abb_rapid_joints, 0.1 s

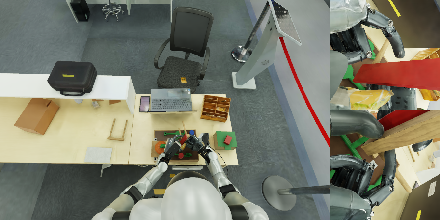R joints -25 -3 13 -63 -11 28 -9, 417 -82 192, -2 98 19, 99 4 -10, 15, tips 29 114 123, 18 136 133, 2 107 74, -20 110 78, -39 109 74. L joints -29 -10 -48 -66 -4 24 -3, 409 -75 221, 18 -96 -20, -97 -20 11, 46, tips 55 -105 119, 61 -158 129, 28 -105 68, 7 -114 72, -12 -119 68. Camera 79 48 1291, 46 -1 -89, -4 -100 -1
T_ROB_R: MoveAbsJ [-25.3,-2.9,13.3,-63.5,-10.8,28.4,-9.1], vmax, fine, tool0;
T_ROB_R: g_MoveTo 14.7;
T_ROB_R: Set_thumb [28.8,113.8,122.6];
T_ROB_R: Set_index [18.0,135.8,132.7];
T_ROB_R: Set_middle [2.0,107.0,74.1];
T_ROB_R: Set_ring [-19.5,109.9,77.7];
T_ROB_R: Set_little [-39.4,108.5,74.1];
T_ROB_L: MoveAbsJ [-29.4,-9.7,-48.1,-66.4,-3.6,24.2,-2.7], vmax, fine, tool0;
T_ROB_L: g_MoveTo 46.2;
T_ROB_L: Set_thumb [55.4,-105.4,118.8];
T_ROB_L: Set_index [61.3,-158.2,129.3];
T_ROB_L: Set_middle [28.4,-105.1,67.7];
T_ROB_L: Set_ring [7.3,-114.3,71.9];
T_ROB_L: Set_little [-12.5,-119.5,68.1];

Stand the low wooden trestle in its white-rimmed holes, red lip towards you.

T_ROB_R: g_MoveTo 0.0;
T_ROB_R: Set_thumb [28.7,113.6,122.8];
T_ROB_R: Set_middle [2.0,107.0,74.0];
T_ROB_R: Set_ring [-19.5,109.9,77.6];
T_ROB_L: MoveAbsJ [-27.9,-7.2,-48.3,-71.9,-4.2,24.0,0.2], vmax, fine, tool0;
T_ROB_L: g_MoveTo 51.5;
T_ROB_L: Set_thumb [55.4,-105.6,118.7];
T_ROB_L: Set_index [61.2,-157.9,129.3];
